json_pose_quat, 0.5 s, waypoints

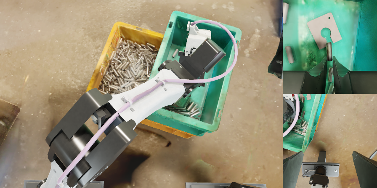R 275 -273 511, 46 2 -89, 2 -100 -1, 87. L 363 -146 222, 54 -31 -78, -24 -95 20, 9. Camera 104 8 907, 27 1 -96, 2 -100 -1
{"right": {"position": [0.275, -0.273, 0.511], "rotation": [0.007, -0.971, -0.010, -0.239], "gripper": 0.087}, "left": {"position": [0.363, -0.146, 0.222], "rotation": [0.136, 0.941, -0.086, 0.299], "gripper": 0.009}}

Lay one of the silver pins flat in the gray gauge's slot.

{"left": {"position": [0.376, -0.154, 0.224], "rotation": [0.128, 0.931, 0.081, 0.333], "gripper": 0.000}}
